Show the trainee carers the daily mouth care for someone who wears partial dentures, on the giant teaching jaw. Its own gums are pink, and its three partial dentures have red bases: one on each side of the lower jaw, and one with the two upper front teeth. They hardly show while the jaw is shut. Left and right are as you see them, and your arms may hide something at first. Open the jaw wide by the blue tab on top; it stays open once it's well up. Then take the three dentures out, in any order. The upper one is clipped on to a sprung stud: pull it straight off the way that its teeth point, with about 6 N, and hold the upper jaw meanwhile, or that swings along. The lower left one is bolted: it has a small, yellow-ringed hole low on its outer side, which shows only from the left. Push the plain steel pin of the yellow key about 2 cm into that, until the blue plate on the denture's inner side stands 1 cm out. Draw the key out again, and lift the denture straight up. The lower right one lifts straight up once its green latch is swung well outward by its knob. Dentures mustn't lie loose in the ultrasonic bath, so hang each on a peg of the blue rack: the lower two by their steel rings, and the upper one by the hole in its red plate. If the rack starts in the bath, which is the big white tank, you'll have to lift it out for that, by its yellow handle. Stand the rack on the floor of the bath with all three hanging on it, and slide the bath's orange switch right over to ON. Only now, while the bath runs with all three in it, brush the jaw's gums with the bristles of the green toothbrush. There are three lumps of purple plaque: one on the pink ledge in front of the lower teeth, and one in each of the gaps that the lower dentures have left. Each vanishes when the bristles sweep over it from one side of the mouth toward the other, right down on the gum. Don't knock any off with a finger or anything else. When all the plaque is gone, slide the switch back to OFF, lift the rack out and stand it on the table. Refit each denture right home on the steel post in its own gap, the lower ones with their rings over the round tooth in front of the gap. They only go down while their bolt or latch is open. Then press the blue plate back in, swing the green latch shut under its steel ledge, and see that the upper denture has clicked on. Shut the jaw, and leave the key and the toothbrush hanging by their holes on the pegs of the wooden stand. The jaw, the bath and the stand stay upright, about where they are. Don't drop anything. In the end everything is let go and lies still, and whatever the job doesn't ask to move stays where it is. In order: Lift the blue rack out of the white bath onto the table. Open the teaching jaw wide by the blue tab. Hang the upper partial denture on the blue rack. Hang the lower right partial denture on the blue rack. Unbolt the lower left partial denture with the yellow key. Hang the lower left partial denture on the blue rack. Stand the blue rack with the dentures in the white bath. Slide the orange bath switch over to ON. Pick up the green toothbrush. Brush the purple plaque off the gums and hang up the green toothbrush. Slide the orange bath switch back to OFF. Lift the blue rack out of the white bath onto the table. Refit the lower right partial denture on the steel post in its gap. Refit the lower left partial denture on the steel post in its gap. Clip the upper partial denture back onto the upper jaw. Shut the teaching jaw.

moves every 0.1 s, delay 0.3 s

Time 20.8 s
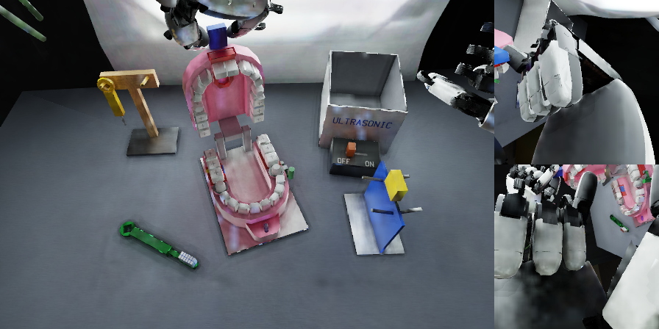C554 R559562318472582550587543477054 L485559350500600504595499530024

L495506514499499501490
L496506511
L497505509499500500490
L497505507
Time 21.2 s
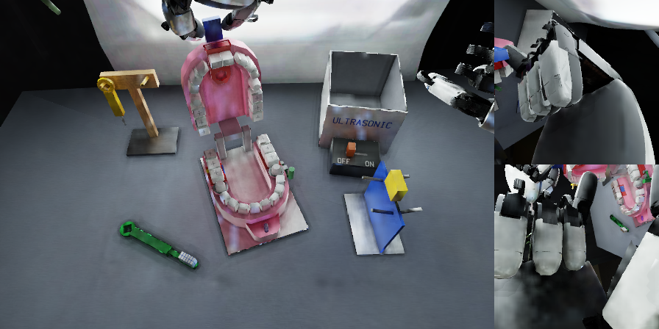C554 R559562318472582550587543477054 L483561356500600502595499531024

L497504507
L497504507498500501490
L498504506
L498503504
